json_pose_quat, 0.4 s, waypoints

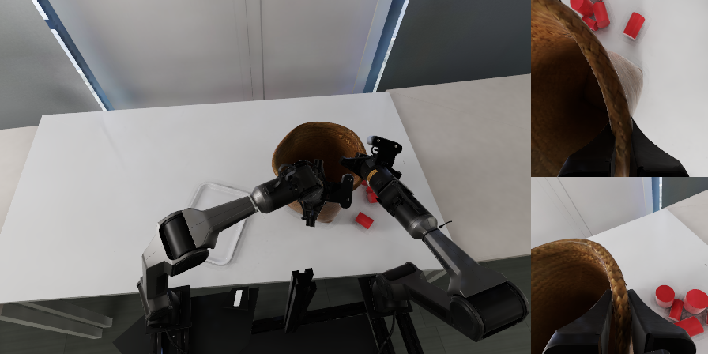R 316 -260 235, 84 0 -54, -18 -94 -29, 17. L 213 -128 214, 31 -30 -90, -90 23 -38, 11. Camera -182 21 972, 53 -1 -85, -6 -100 -2
{"right": {"position": [0.316, -0.260, 0.235], "rotation": [0.083, -0.865, 0.151, -0.472], "gripper": 0.017}, "left": {"position": [0.213, -0.128, 0.214], "rotation": [0.034, -0.583, 0.783, -0.216], "gripper": 0.011}}

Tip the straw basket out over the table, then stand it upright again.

{"right": {"position": [0.314, -0.262, 0.230], "rotation": [0.089, -0.865, 0.161, -0.467], "gripper": 0.000}, "left": {"position": [0.213, -0.126, 0.214], "rotation": [0.033, -0.583, 0.782, -0.218], "gripper": 0.000}}
